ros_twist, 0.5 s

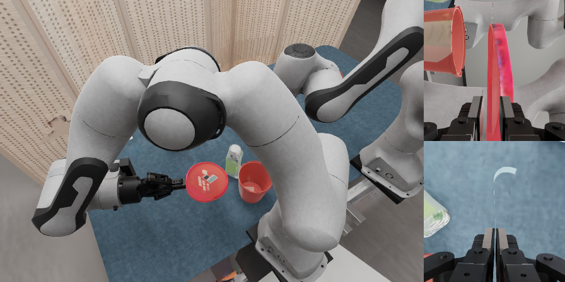R 275 128 141, 5 11 -99, -4 -99 -12, 2. L 238 468 182, -40 -92 -3, -1 -3 100, 12. Camera -70 548 793, 51 -32 -80, -53 -85 0

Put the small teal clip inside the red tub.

right_twist: {linear: {x: -0.062, y: 0.043, z: 0.090}, angular: {x: 0.10, y: 0.46, z: -0.48}}
right_gripper: {position: 0.000}
left_twist: {linear: {x: 0.000, y: 0.000, z: 0.000}, angular: {x: 0.00, y: 0.00, z: 0.00}}
left_gripper: {position: 0.000}
